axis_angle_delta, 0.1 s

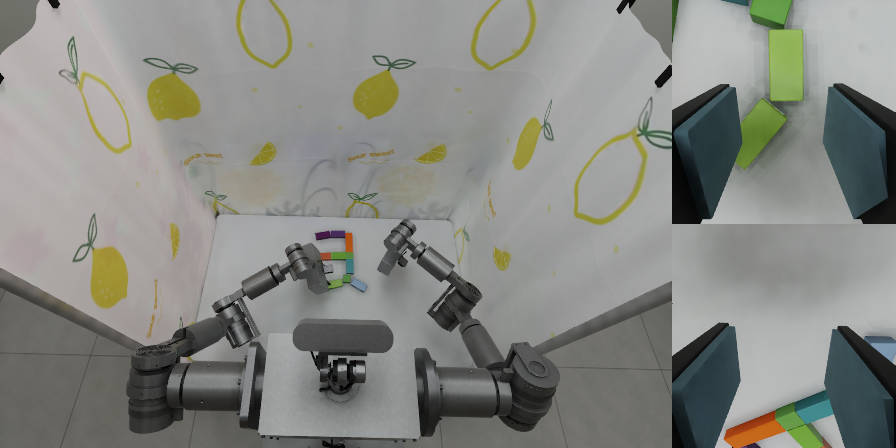R 471 -181 99, 3 6 -100, -86 51 0, 40. L 414 49 82, 8 -31 -95, -97 -25 0, 39. Camera -99 20 1360, 50 0 -87, 2 -100 2

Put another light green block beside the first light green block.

right position: -0.1 0.2 0.0; rotation: 0.49 0.34 -0.80 0.2; gripper: 3.9
left position: -0.6 6.0 1.4; rotation: 0.65 0.20 0.73 0.6; gripper: 3.9
